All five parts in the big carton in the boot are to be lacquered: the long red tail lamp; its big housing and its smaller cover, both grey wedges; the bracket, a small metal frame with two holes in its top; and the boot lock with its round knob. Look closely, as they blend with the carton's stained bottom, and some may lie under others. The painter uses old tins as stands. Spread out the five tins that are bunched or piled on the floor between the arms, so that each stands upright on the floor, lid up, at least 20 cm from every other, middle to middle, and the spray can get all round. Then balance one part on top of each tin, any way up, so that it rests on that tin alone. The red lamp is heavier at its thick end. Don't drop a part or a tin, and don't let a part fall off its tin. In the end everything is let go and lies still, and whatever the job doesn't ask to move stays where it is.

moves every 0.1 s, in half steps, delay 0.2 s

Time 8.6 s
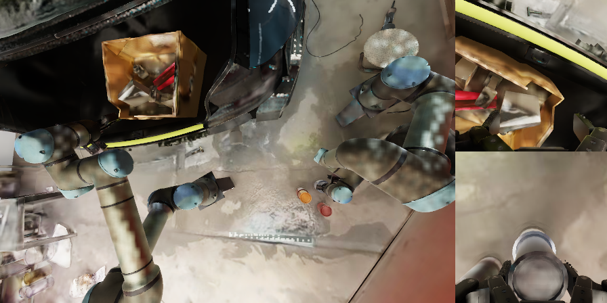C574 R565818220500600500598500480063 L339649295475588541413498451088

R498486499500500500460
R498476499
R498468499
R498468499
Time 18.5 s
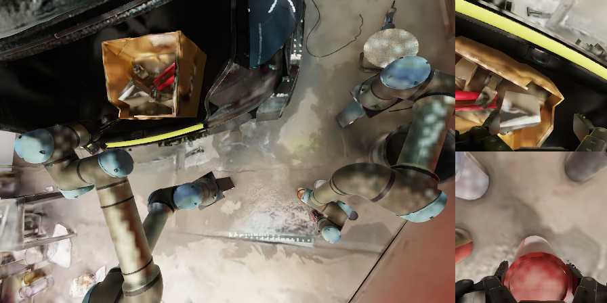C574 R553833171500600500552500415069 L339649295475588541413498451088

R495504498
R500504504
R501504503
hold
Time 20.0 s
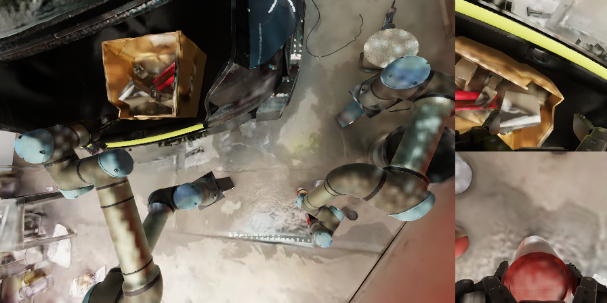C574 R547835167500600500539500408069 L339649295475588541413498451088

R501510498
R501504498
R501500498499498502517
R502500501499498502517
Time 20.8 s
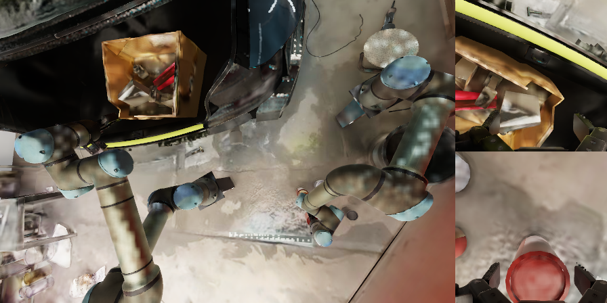C574 R547837167500600501540501408087 L339649295475588541413498451088

R500470500
R500468500
R500470500
R499470497
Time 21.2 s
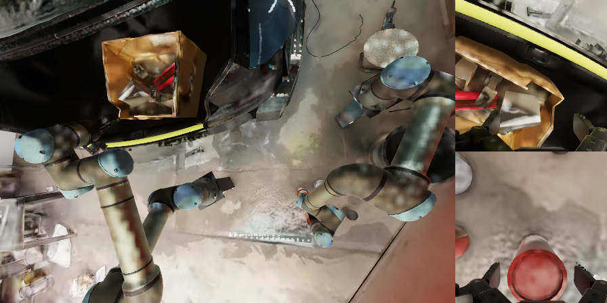C574 R547834167500600500540501408086 L339649295475588541413498451088

R499470497
R499470497
R500480500
R500490500
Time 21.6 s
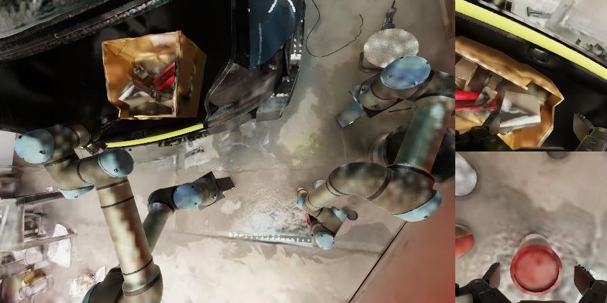C574 R547829167500600500540501408086 L339649295475588541413498451088

hold
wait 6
R500478504
R499422517499502502500
R500358539498506504500
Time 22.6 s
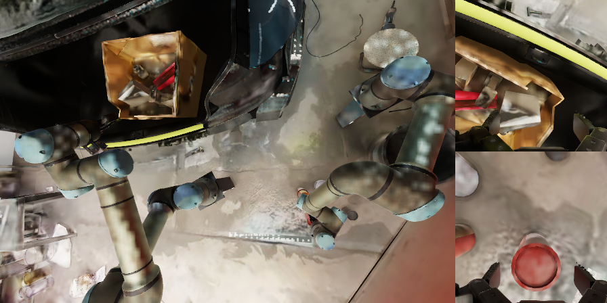C574 R547827167500600500540501408086 L339649295475588541413498451088

R502322558499508508500
R508334565499508508500
R509384552498504504500
R506446527
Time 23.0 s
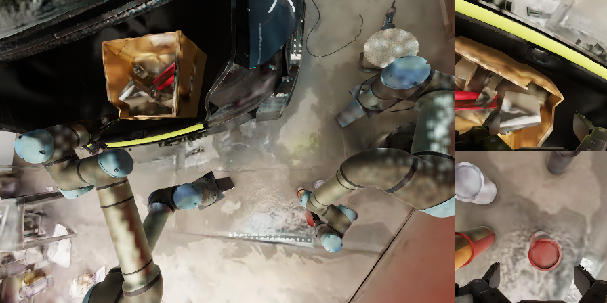C574 R547802175496600500537501407086 L339649295475588541413498451088

R501488507
hold
hold
hold
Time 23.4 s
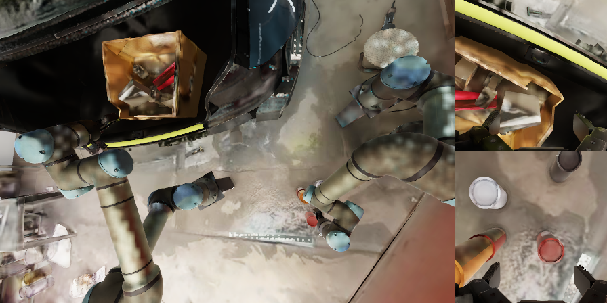C574 R548791179495600499536501407086 L339649295475588541413498451088

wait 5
R476500533500508500500
R429500608502526496500
R397496675501540492500
R413492663500536491500
R460494585500518496500
R488496521
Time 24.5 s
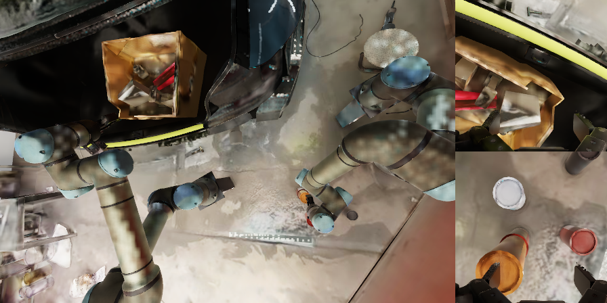C574 R536792200499600501520501402086 L339649295475588541413498451088

R499496497
hold
hold
hold
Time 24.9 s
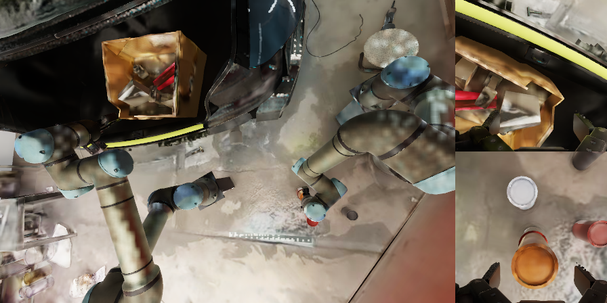C574 R533791207500600501515501401086 L339649295475588541413498451088

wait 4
R500510500
R501522503
R501530503
R501530503
R499520502
R499520502497500501500
R499520502
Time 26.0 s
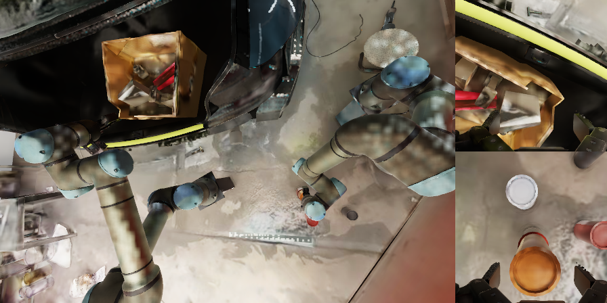C574 R533795207500600501515500401086 L339649295475588541413498451088

R500522504
R501518503
R499516502
R500514500
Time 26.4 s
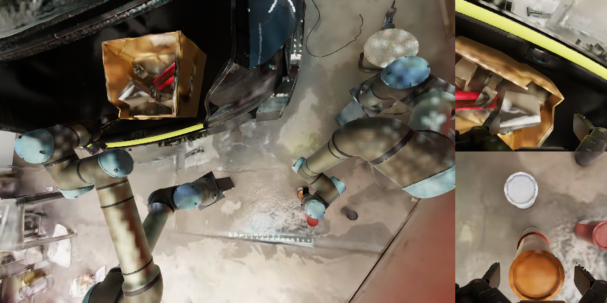C574 R533798207500600499515499401086 L339649295475588541413498451088

R500510500
R500504500500500500460
R500502500500500500460
R500500500500500500460
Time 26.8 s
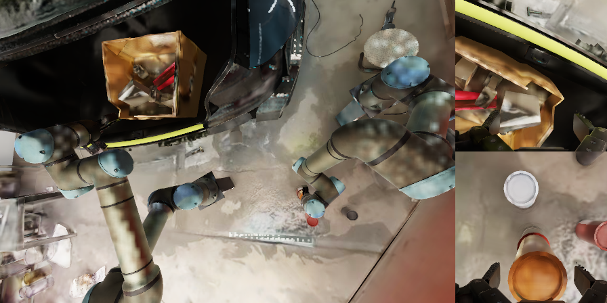C574 R533800208500600499515499401086 L339649295475588541413498451088

R500500500500500500460
R500498500500500500460
R500496500500500500460
R500486500500500500460
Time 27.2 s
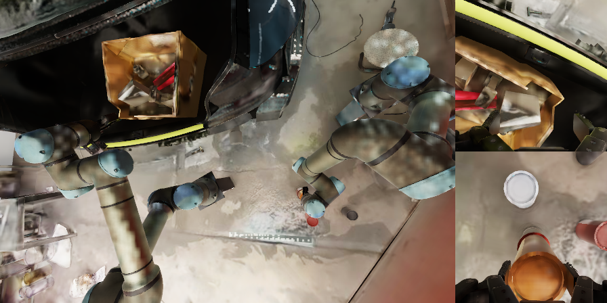C574 R533800208499600499515499401064 L339649295475588541413498451088

R500476500
R500470500
R500470500
R498480499
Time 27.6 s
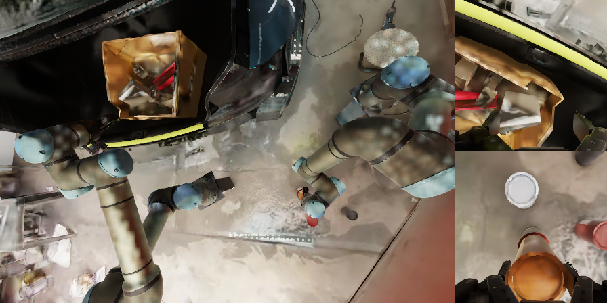C574 R533798208500600499515500401064 L339649295475588541413498451088

R499492497
hold
hold
hold
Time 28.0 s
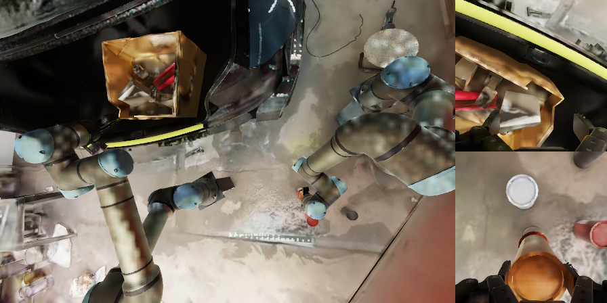C574 R533795208500600499515500401064 L339649295475588541413498451088

hold
R466504511501508503490
R403510535503524508490
R376512547504532511490
R418508531503520508490
R476504509501506503490
hold
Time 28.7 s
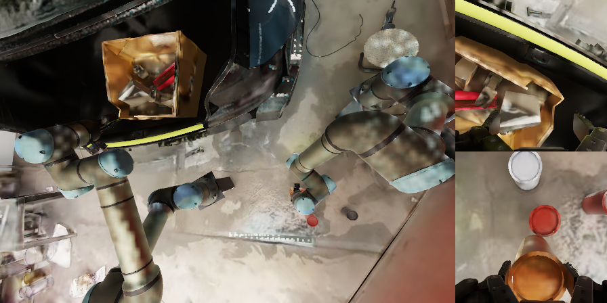C574 R518796213495600501502502400064 L339649295475588541413498451088

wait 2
R485542513499508497490
R462634546496524494490
R447716584496538489490
R462702584498534490490
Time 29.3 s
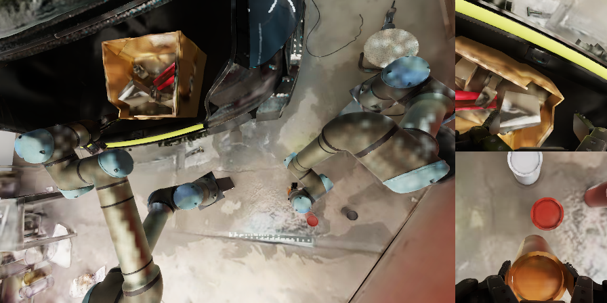C574 R515801215495600501498501400064 L339649295475588541413498451088

R485608548498518495490
R499528513
hold
hold
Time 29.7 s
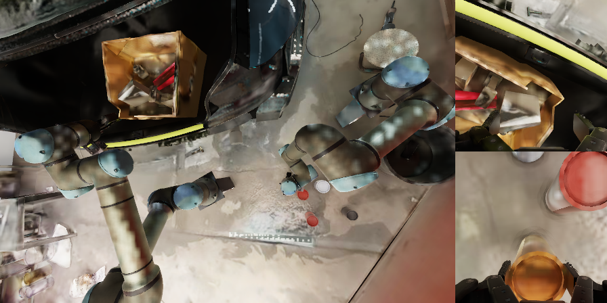C574 R509830226500600500481500402064 L339649295475588541413498451088

hold
R499508502502500501490
R497518501503500503490
R497522501
R500520500
R502512501
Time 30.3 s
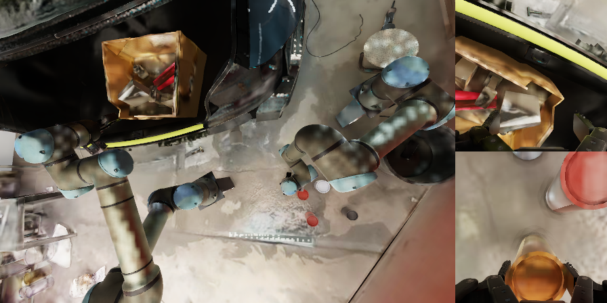C574 R509831227499600501481500402064 L339649295475588541413498451088

R502508501
R502502501500500500523
R502502501500500500523
R500502500500500500523
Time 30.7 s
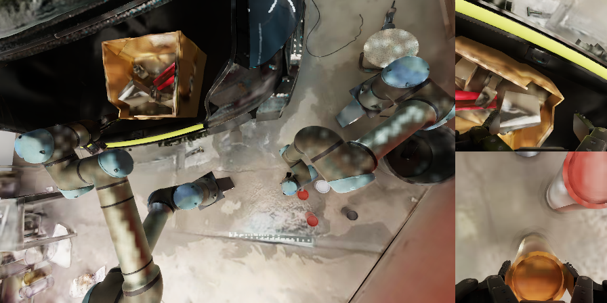C574 R509833227498600501481501402064 L339649295475588541413498451088

R500502500500500500517
R502492501
R502480501
R500472500
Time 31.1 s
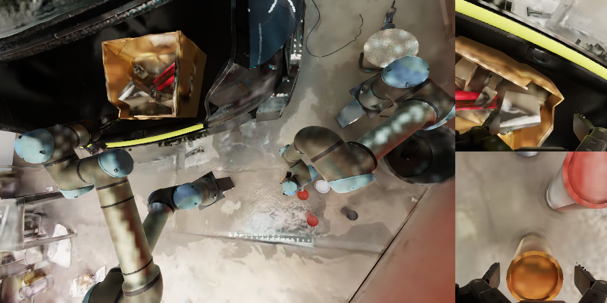C574 R509834227498600501481500402087 L339649295475588541413498451088

R497470497
R498470499
R498468499
R498470499
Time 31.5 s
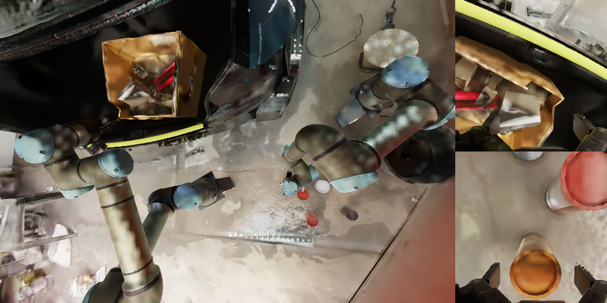C574 R509830227499600501481501402087 L339649295475588541413498451088

R498470499
R498480499
R498490499
hold
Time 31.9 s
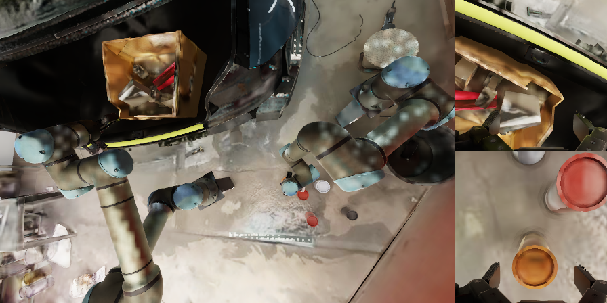C574 R509825227499600501481501402087 L339649295475588541413498451088

hold
R526498472500494500500
R590500418498480499500
R653502374499468497500
R649504388499470497500
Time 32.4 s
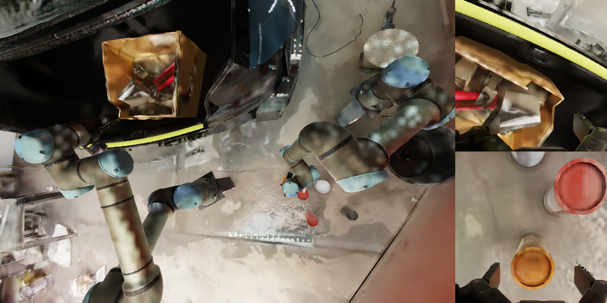C574 R510824226499600501481501402087 L339649295475588541413498451088

R583504443501486498500
R522502486
hold
hold
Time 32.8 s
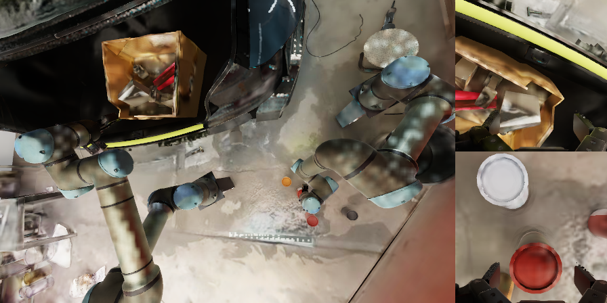C574 R534824207500600500498500400087 L339649295475588541413498451088

hold
R499512502
R499522502
R499528502
R497526501
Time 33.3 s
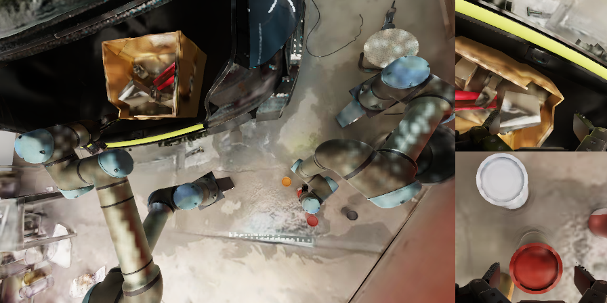C574 R533825207500600500497500400087 L339649295475588541413498451088

R497520501
R497518501
R500516500498498499500
R500518500
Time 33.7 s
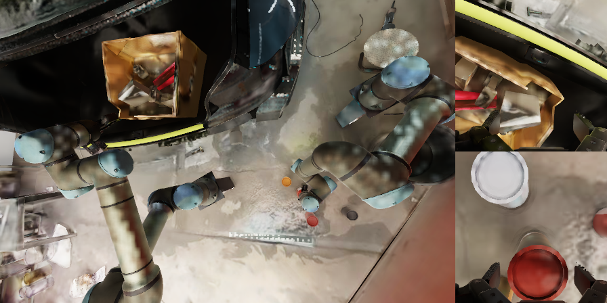C574 R533830208500600500497500400087 L339649295475588541413498451088

R500512500
R498510499
R498510499
R500510500
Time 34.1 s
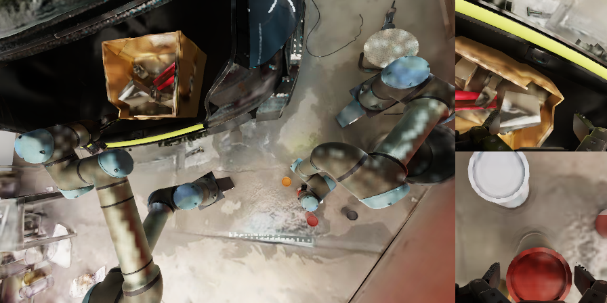C574 R533832208500600500498500400087 L339649295475588541413498451088

R500506500
R500500500500500500460
R500500500500500500460
R500498500500500500460
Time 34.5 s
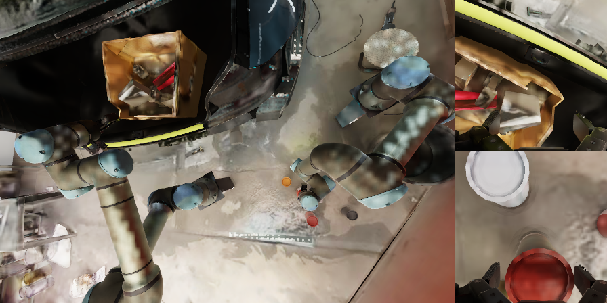C574 R533834208500600500498500400086 L339649295475588541413498451088

R500498500500500500460
R500496500500500500460
R500494500500500500460
R498486499
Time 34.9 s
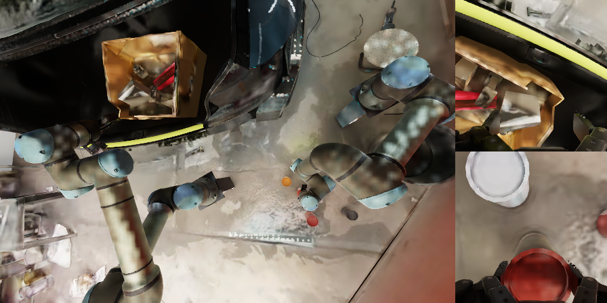C574 R533834208500600500498500400070 L339649295475588541413498451088

R496476498
R497470497
R499470497
R499480497
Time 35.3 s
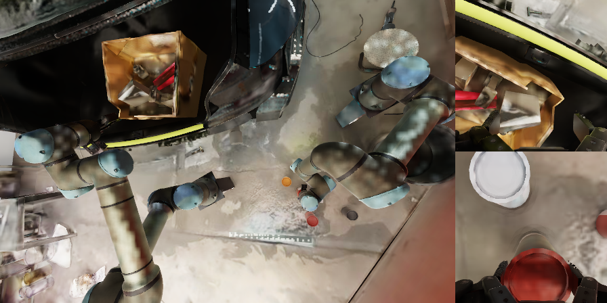C574 R533832208501600500498500400070 L339649295475588541413498451088

R499490497
R499496497
hold
R499498497
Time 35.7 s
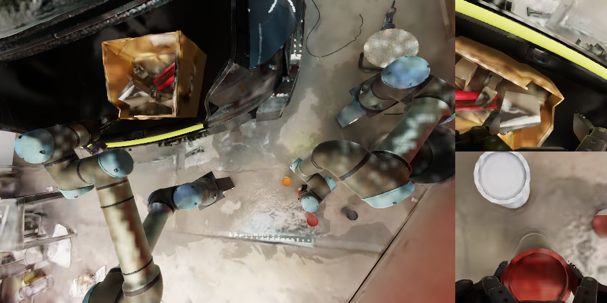C574 R533829208501600500498500400070 L339649295475588541413498451088

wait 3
R487494485500496500490
R457482454500484500490
R422466419500468500490
R403450399500458500490
R408444403500458500490
R436456434500470500490
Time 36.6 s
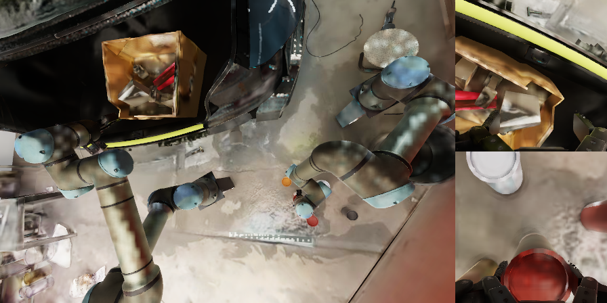C574 R526826201501600500507500400070 L339649295475588541413498451088

R471480472500486500490
R497498497
hold
hold
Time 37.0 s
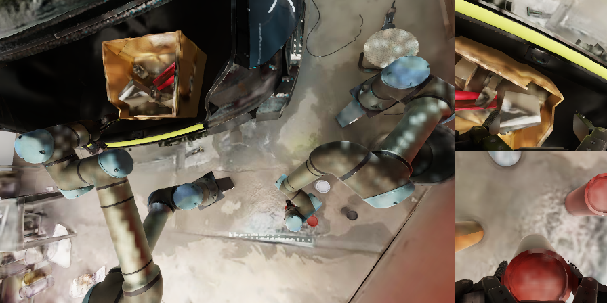C574 R513817187500600500527500404070 L339649295475588541413498451088

hold
R490508493500494500490
R461520476500482500490
R428536455500464500490
R406546445500454500490
R404550446502450501490
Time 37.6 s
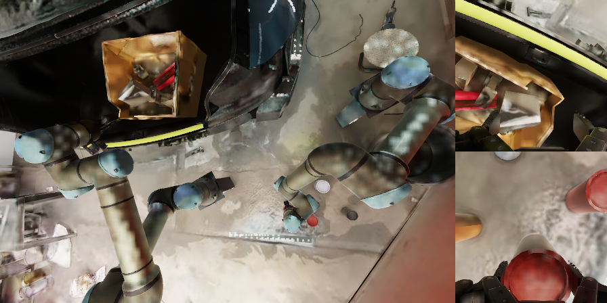C574 R509819184500600500534500406070 L339649295475588541413498451088

R417544456502454501490
R445532475503468499490
R477516492501486498490
R496508500
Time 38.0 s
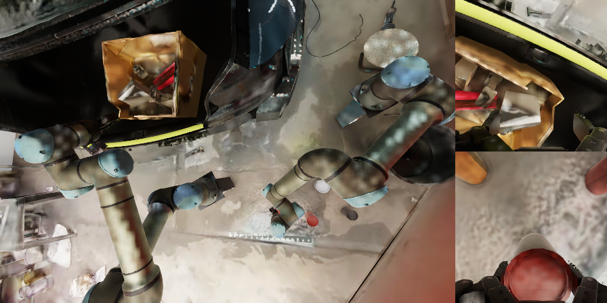C574 R494826175499600500558500418070 L339649295475588541413498451088

R501504503
hold
hold
hold
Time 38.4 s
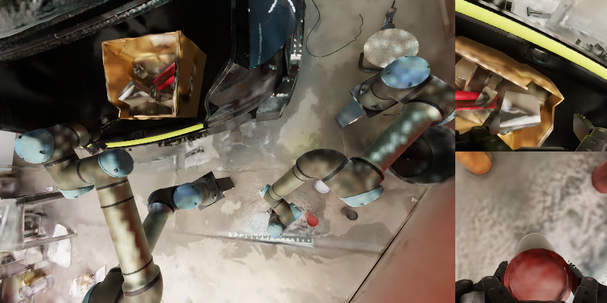C574 R491828174500600500563500422070 L339649295475588541413498451088

hold
R502514501
R502524501
R502520501
R500514500
R500510500
R500510500
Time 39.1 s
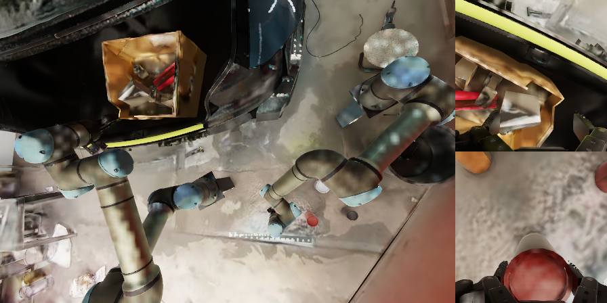C574 R491831174500600500562500422070 L339649295475588541413498451088

R500506500
R498502499500500500517
R500500500500500500517
R500500500500500500517
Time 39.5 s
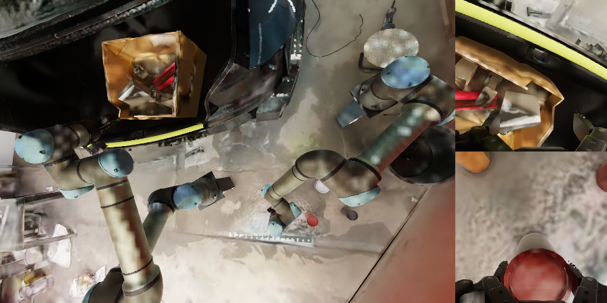C574 R491832174500600500562500422070 L339649295475588541413498451088

R502500501500500500511
R499488497
R501478498
R500470500
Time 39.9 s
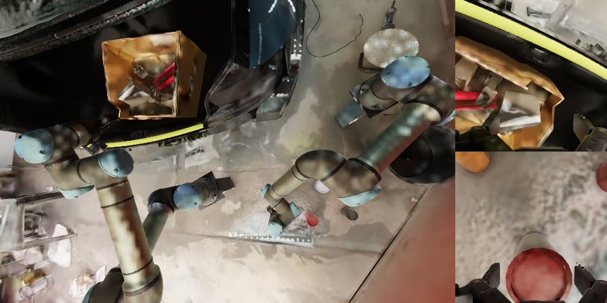C574 R491833174500600500562500422087 L339649295475588541413498451088

R500470500
R500470500
R501470498
R501470498
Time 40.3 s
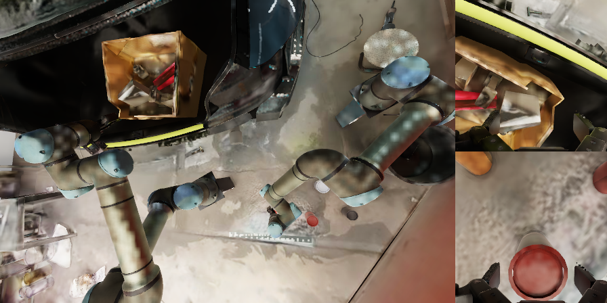C574 R491828174500600500562500422087 L339649295475588541413498451088

R500472500
R500480500
R500490500
hold
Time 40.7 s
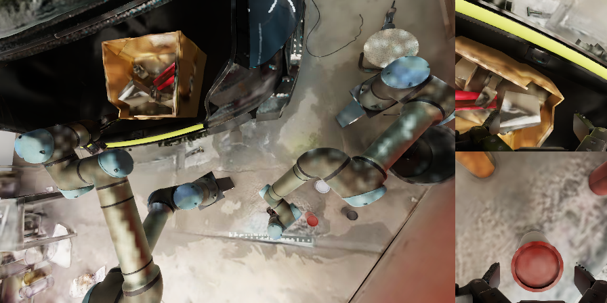C574 R491823174500600500562500422087 L339649295475588541413498451088

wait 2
R511488494500494500500
R546462486500480500500
R597426476501460498500
R649390471501442498500
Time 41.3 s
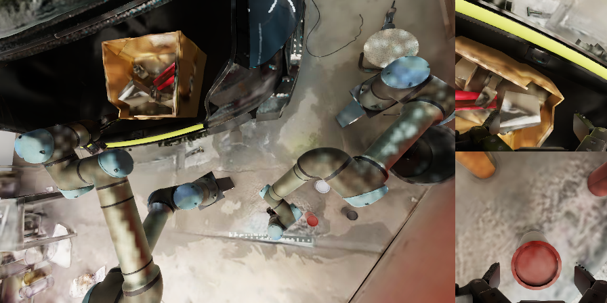C574 R493821174500600500564500423087 L339649295475588541413498451088

R690366478501428498500
R721354497503418499500
R739350520503412499500
R744356547503410497500
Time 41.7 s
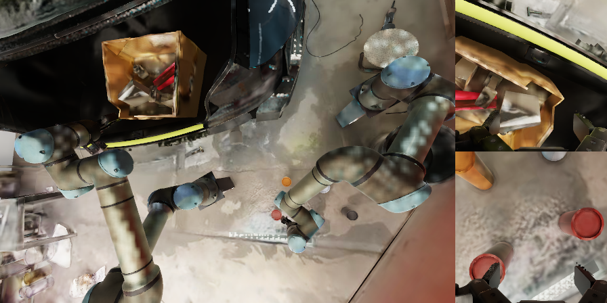C574 R521801170501600501588499452087 L339649295475588541413498451088

R736370571502412496500
R713390587502420496500
R678414591501432498500
R636438579501448498500
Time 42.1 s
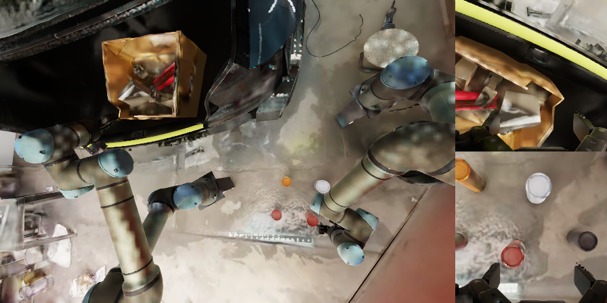C574 R565776179502600504600498507087 L339649295475588541413498451088

R582464552501466498500
R536484523500486500500
R508496506
hold
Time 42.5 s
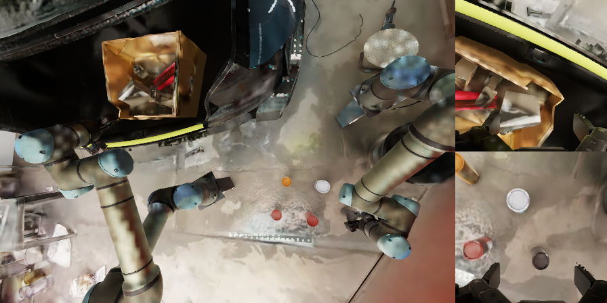C574 R587765192502600505593497537087 L339649295475588541413498451088

hold
hold
R512498503502492501500
R541492512504474506500
R583482526509450515500
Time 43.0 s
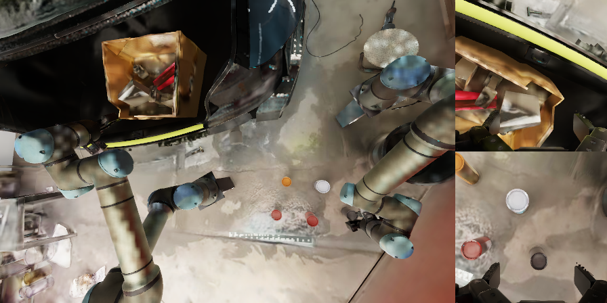C574 R588765193501600505593497537087 L339649295475588541413498451088

R619470543511426525500
R642460560515408531500
R653450574517394534500
R651442583520388538500
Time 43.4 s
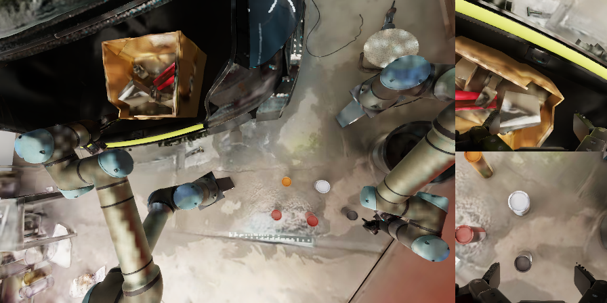C574 R604761198488599509575503567087 L339649295475588541413498451088

R644434589521386540500
R629432589519392541500
R611434585517402541500
R589442575515416535500
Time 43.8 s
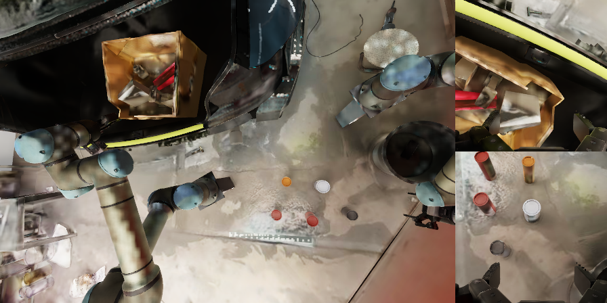C574 R631750213460591502512503599087 L339649295475588541413498451088

R568452559511434529500
R541470536507460519500
R518486515503484508500
R503496503
